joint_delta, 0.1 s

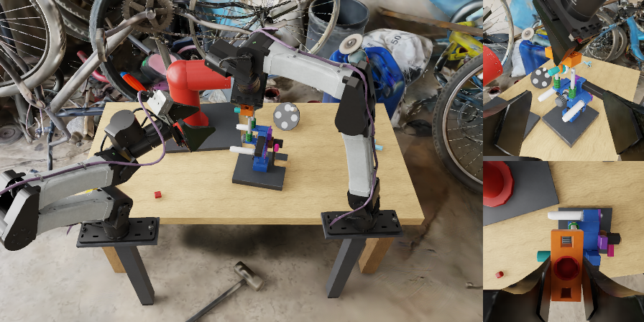R joints 60 108 110 -77 36 69, 259 -30 679, 62 -11 -78, -23 -97 -4, 32. L joints -41 37 11 38 19 -4, 181 95 703, 48 -85 21, -87 -49 1, 86. Camera -578 26 1402, 66 -3 -75, -4 -100 0

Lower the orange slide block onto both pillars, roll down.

R502503487491524494468 L500500500500500500501
